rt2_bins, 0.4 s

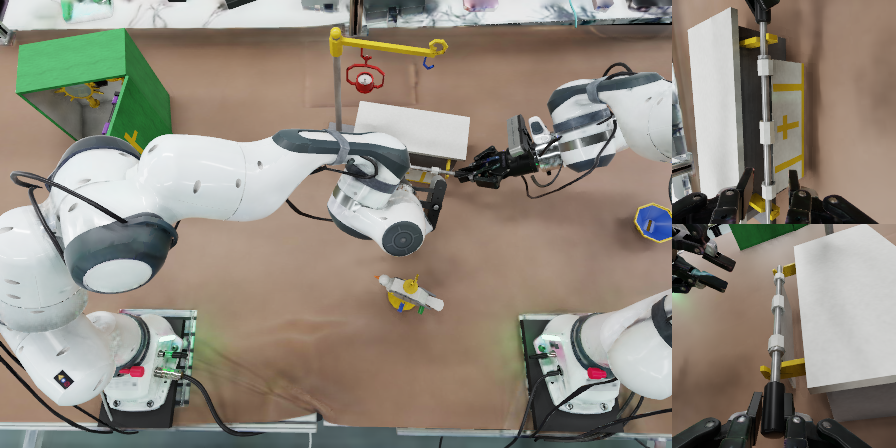R 418 -286 89, -2 83 -56, 94 -18 -30, 19. L 386 -95 144, 67 -9 -74, -72 16 -67, 30. Camera -38 26 1051, 32 2 -95, 0 -100 -2

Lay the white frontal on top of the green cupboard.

0 128 128 128 128 128 128 255 138 121 116 126 126 128 165
